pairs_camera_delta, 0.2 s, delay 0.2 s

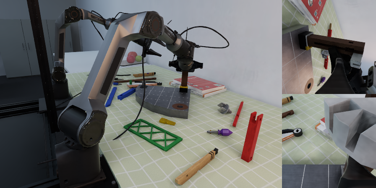R 210 -117 886, 22 16 96, 97 10 -24, 28. L 102 -219 934, 86 49 -12, 39 -80 -45, 46. Camera 337, 0 -94 -34

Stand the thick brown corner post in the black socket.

R: position x=+0 y=+19 z=+9 rotation rx=-1.7 ry=+0.3 rz=+0.7 grip=-28 | L: position x=-2 y=+3 z=-4 rotation rx=-0.5 ry=+1.2 rz=+1.0 grip=+1
